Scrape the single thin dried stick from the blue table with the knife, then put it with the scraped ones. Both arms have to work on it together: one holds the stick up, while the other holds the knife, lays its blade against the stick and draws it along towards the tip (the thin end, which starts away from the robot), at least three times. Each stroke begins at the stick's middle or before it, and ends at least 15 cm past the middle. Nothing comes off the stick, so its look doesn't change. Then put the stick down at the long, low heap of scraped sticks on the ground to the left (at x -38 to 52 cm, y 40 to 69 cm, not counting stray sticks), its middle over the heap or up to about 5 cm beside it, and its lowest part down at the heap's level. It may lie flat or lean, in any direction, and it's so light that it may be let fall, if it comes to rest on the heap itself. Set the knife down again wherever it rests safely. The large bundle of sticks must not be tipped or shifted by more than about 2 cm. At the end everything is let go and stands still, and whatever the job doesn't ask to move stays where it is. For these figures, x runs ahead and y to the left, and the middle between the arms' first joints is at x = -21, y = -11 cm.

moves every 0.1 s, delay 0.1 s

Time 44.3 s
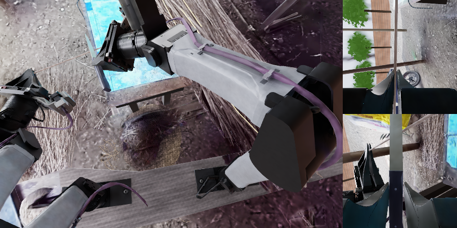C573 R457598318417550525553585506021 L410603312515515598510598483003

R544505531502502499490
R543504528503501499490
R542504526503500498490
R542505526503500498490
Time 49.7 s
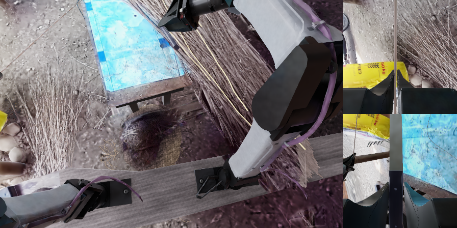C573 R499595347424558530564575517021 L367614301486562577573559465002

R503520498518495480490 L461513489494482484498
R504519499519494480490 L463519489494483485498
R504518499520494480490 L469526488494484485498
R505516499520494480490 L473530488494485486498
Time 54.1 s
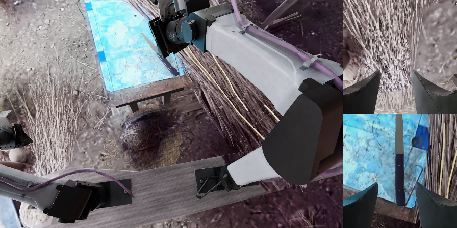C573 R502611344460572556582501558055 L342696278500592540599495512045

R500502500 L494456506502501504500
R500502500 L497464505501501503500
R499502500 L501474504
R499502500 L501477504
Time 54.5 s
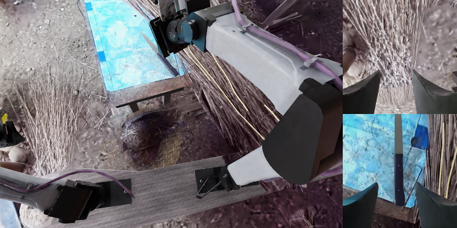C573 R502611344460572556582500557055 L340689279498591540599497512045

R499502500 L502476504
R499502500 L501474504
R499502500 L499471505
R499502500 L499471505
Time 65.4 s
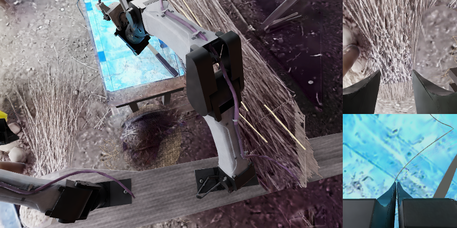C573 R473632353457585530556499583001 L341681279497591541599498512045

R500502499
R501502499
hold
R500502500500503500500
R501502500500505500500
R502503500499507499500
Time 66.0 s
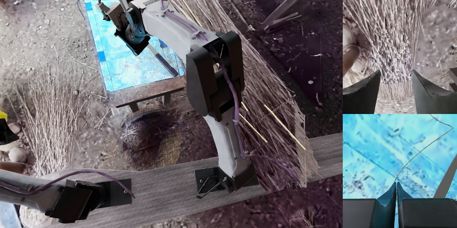C573 R473632352457585529556500583001 L341681279497591541599498512045

R502503501499509499500
R502499502500508499500
R502495502500507499500
R502488503500505499500
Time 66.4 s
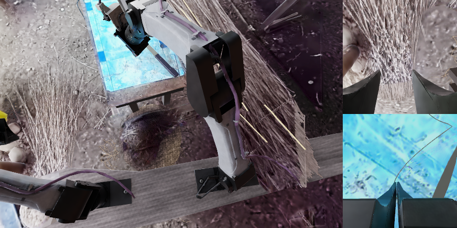C573 R472632352458586530559500581001 L341681279497591541599498512045

R502480504501505499500
R502470507503504500514
R502461513506504502515
R504445516508504503539
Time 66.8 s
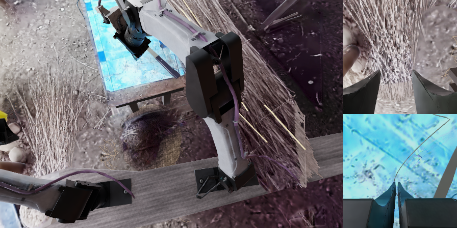C573 R474630346462589523559504581013 L341681279497591541599498512045

R507432515509504504529
R506432518511504505528
R506439519511504505513
R505453518510504505508
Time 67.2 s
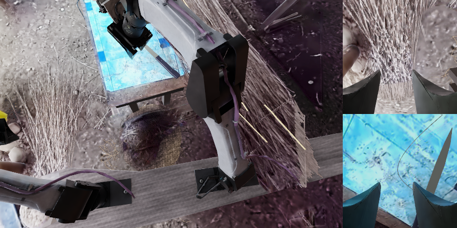C573 R475618345463590522559505581054 L341681279497591541599498512045

R503463520510504505500
R504474518509504503500
R504474519509504503500
R504475519509504503500
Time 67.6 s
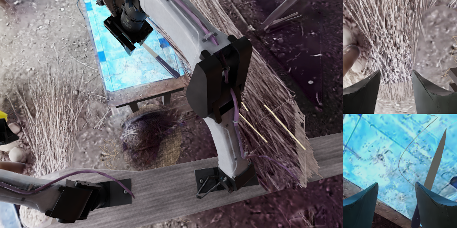C573 R475615345461589523559504581054 L341681279497591541599498512045

R504476519509504503500
R506482516507504502500
R506488513505504501500
R504490509505503501500
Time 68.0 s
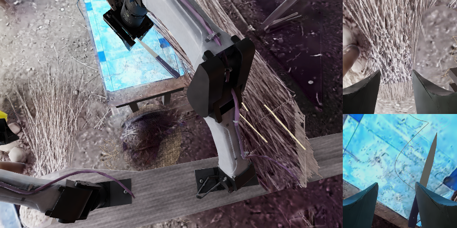C573 R476611348460587528560502580054 L341681279497591541599498512045

R501492505503502501500
R501496499
R501496497
R501497497
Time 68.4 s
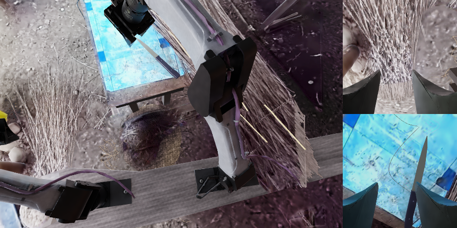C573 R476610350460586532562500579054 L341681279497591541599498512045

R501497497
R501497497
R500500497
R500503498
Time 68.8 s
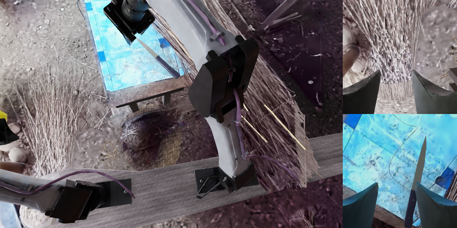C573 R476608350460586532562499579054 L341681279497591541599498512045

R500504498
R500504499
R500504499
R500504499
R500503499
hold
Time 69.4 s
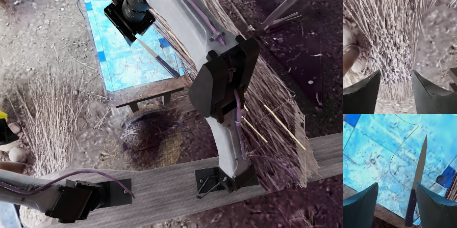C573 R476609350460586532562500579054 L341681279497591541599498512045

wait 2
R497508499500496500492
R495516497500493500492
R492527494500489500481
R491531491500485501486
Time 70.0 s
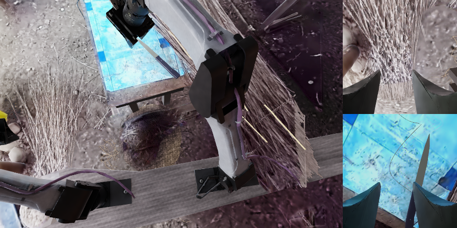C573 R476617349460587528559501581037 L341681279497591541599498512045

R491526491501485501483
R491521492501485502490
R491515494502488502492
R491511495502490502500
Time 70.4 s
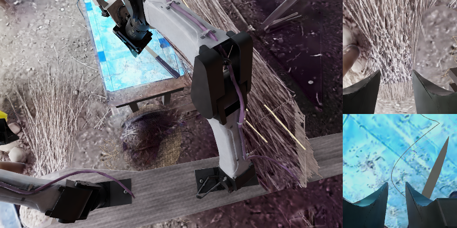C573 R475626347457587523551502586024 L341681279497591541599498512045

R493510496502493502500
R493510497502494502500
R494511497502495502495
R494511498502496502495
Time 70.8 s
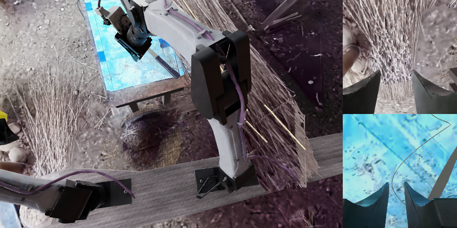C573 R475632347456587522548502588021 L341681279497591541599498512045

R494505497501496501495
R495502497500496501500
R495502497500496501500
R495502497500496500500
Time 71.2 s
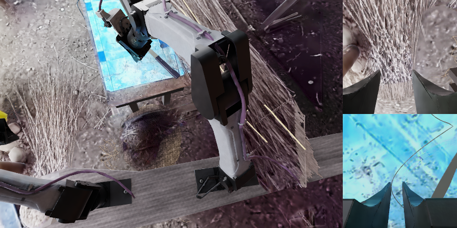C573 R474632347455586523548501588016 L341681279497591541599498512045

R495502497500497500500
R495502497500497500500
R495502497500497500493
R496502498500498500493
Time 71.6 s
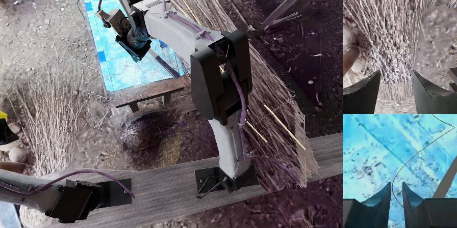C573 R474632346455586523546501589013 L341681279497591541599498512045

R498502499
R500502500
R500502501
R500502501
R500502501500500500491
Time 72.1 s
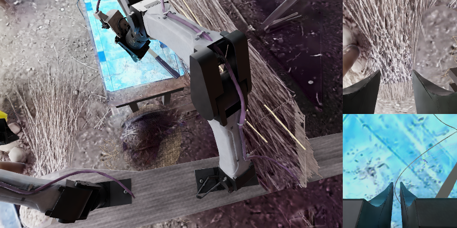C573 R473632346454586522545501589009 L341681279497591541599498512045

R500502501500500500491
hold
R500502501
hold
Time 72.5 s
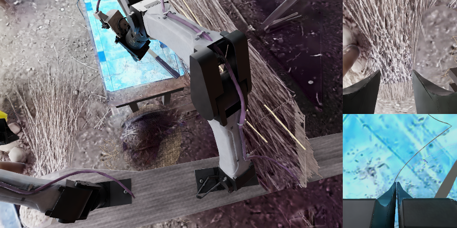C573 R473632346454586522545501589001 L341681279497591541599498512045

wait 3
R500501502500502500500
R500501504500503500500
R500501506500506500500
R499500509500509500500
R499501511500511500500
R500501512500513500500
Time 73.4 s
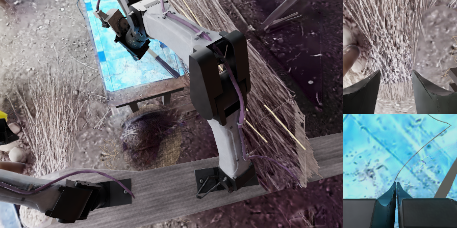C573 R473632347455586524549501587001 L341681279497591541599498512045

R500501512500513500500
R500501513500514500500
R500501512500513499500
R500501511500512499500
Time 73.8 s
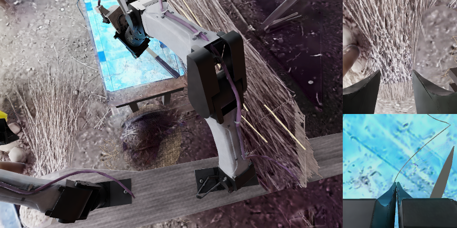C573 R472632351458586529558501581000 L341681279497591541599498512045

R501501509500511499500
R501501506500509499500
R501501503500507499500
R501501502500505499500
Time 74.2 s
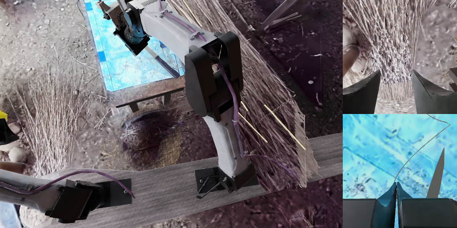C573 R472632352459586531562501578000 L341681279497591541599498512045

R501501502500504499500
R501501502500504499500
R501501502500504499500
hold
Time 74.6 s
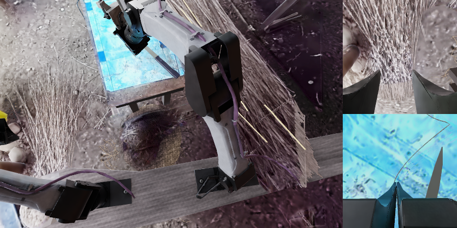C573 R472632353460586532564501577000 L341681279497591541599498512045

hold
hold
hold
hold
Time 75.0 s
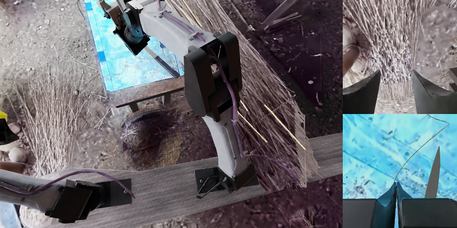C573 R472632353461586533565501576000 L341681279497591541599498512045

R501501500500502500500
R502501501500505500500
R503501501499507500500
R504501501500509500500
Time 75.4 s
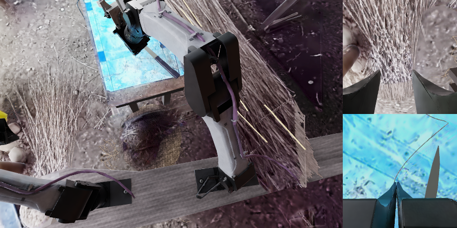C573 R472632353462586534568501573000 L341681279497591541599498512045

R504501502500509500500
R504501501500509499500
R503502500500506500500
R503501500500503500500
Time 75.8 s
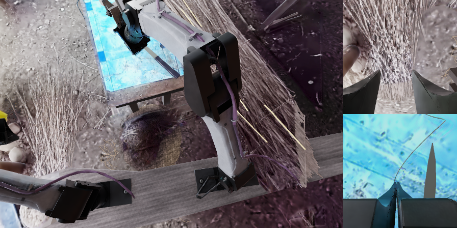C573 R473632354465586537573501568000 L341681279497591541599498512045

R502501499500502500514
R502501499500501500514
R502501499500501500511
R502502498
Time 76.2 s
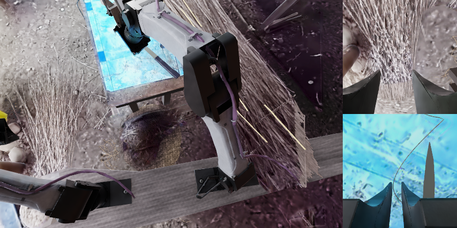C573 R473632354466586538574500567013 L341681279497591541599498512045

R502501498
R503501497
R502501497
R502501497
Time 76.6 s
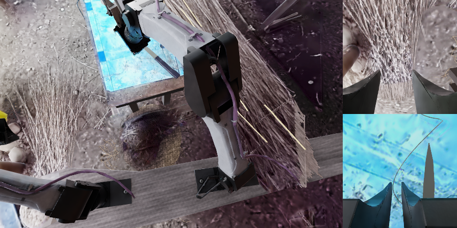C573 R473632354465586538574500567013 L341681279497591541599498512045

R502501498
R502501498
R502501498
R502501498
R501501498
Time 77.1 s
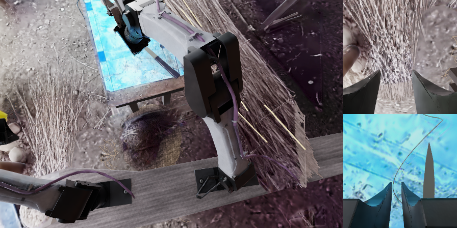C573 R473632354465586538574500567013 L341681279497591541599498512045

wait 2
R501495499
R501489499
R500476500
R498465503
R498445506505500503527
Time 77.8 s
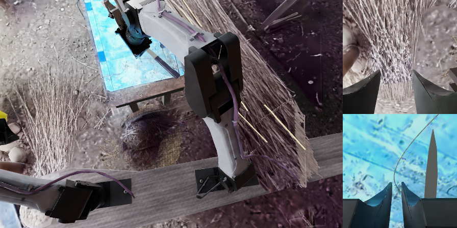C573 R476631350470590532574501567013 L341681279497591541599498512045

R498430507507500505527
R500435505507500505529
R499441507508500506515
R498456508508500506509
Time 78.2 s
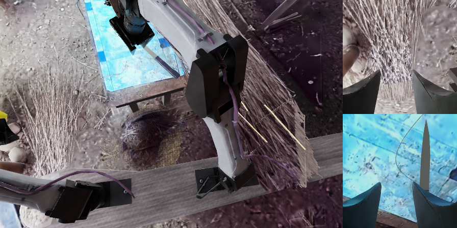C573 R477618348470590531574502567054 L341681279497591541599498512045

R496465510508499506500
R496471510508499505500
R496471510508499505500
R496471509508500505500
R496471510508500505500
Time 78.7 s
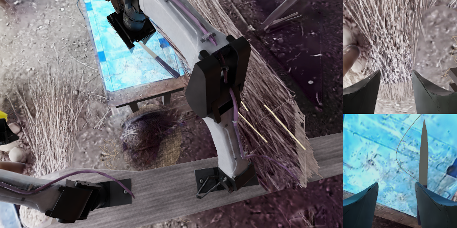C573 R477616348470590532574501567054 L341681279497591541599498512045

R497474508507500505500
R498479506505500504500
R499486504503500502500
R500495503
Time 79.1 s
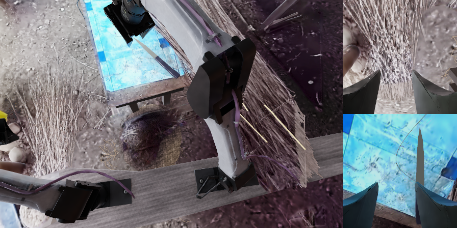C573 R475609350466586538574500567054 L341681279497591541599498512045

R502502500
R503506499
R502506499
R502506499
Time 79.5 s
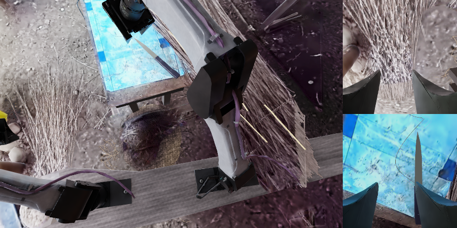C573 R476608350466586538575500567054 L341681279497591541599498512045

R500505500
R500505500
R500505500
R500504501
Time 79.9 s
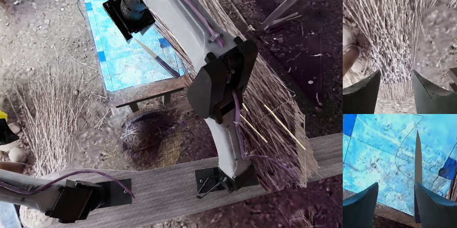C573 R476608350466586538575500567054 L341681279497591541599498512045

R500504501
R500504500
R499504500
R499504500
R499504500
R499504500
R499504500
R499504500
R500504500
R500504500
R500503500
R500503500
R500503500
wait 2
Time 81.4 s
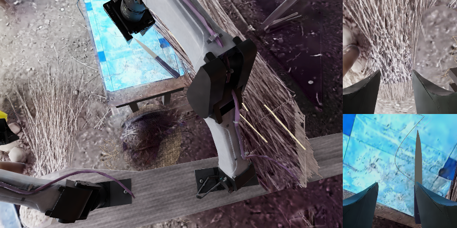C573 R476609350466586537574500567054 L341681279497591541599498512045

hold
hold
hold
hold
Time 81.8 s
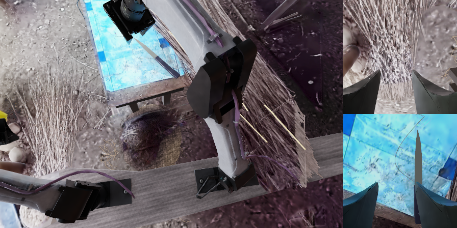C573 R476609350466586537574500567054 L341681279497591541599498512045

done
